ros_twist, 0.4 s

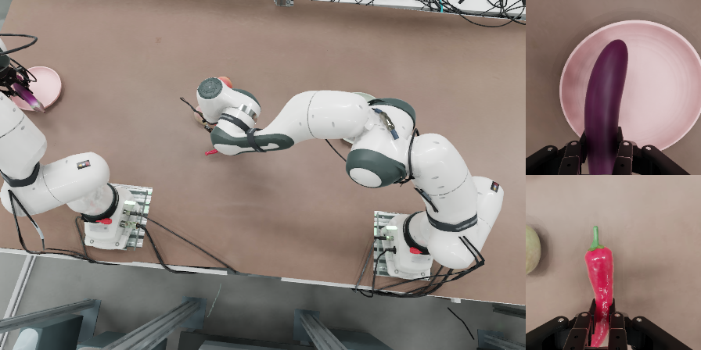R 279 157 47, 0 -1 -100, -30 -95 1, 17. L 387 935 70, -14 -12 -98, 77 -64 -3, 34. Camera -141 -15 1136, 26 2 -96, 9 -100 1

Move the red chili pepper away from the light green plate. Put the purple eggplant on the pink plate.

right_twist: {linear: {x: 0.000, y: 0.000, z: -0.002}, angular: {x: 0.00, y: 0.00, z: 0.00}}
right_gripper: {position: 0.000}
left_twist: {linear: {x: 0.001, y: 0.000, z: 0.000}, angular: {x: 0.00, y: 0.00, z: 0.00}}
left_gripper: {position: 0.000}
